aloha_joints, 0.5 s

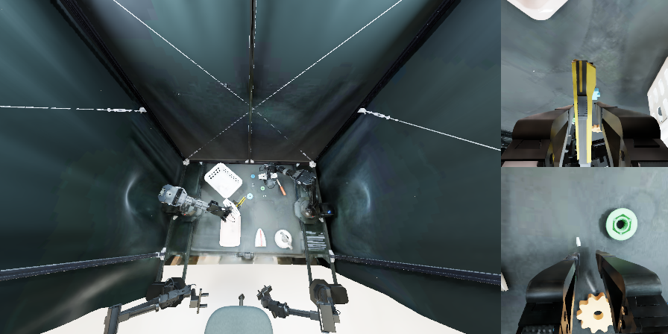R joints -43 26 8 15 71 -145, 218 -154 31, -34 -2 -94, -11 99 2, 16. L joints -13 2 33 43 44 92, 18 73 107, 41 -40 -82, 70 71 0, 20. Camera -241 1 1259, 45 -1 -89, 1 -100 2
[-0.219, 0.028, 0.583, 0.747, 0.762, 1.609, 0.32, -0.752, 0.447, 0.138, 0.256, 1.241, -2.534, 0.25]

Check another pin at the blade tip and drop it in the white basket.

[-0.219, 0.028, 0.583, 0.747, 0.762, 1.609, 0.00, -0.755, 0.455, 0.161, 0.257, 1.240, -2.547, 0.25]
